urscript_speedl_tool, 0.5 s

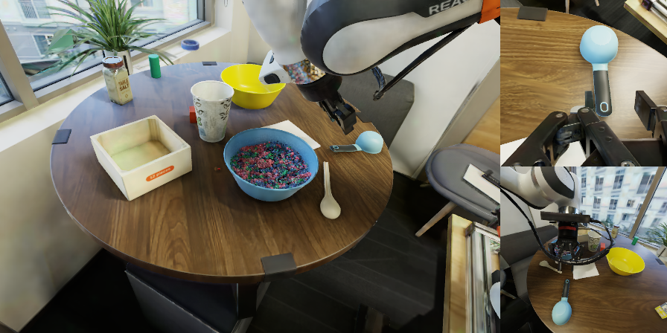R 221 306 493, 61 76 22, 35 -1 -94, 45. Camera 392, 6 67 74, 100 -10 0

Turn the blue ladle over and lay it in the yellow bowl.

speedl(in_tool([-0.038, -0.002, 0.098, 0.00, 0.00, 0.00]), a=5)
rq_move(124)
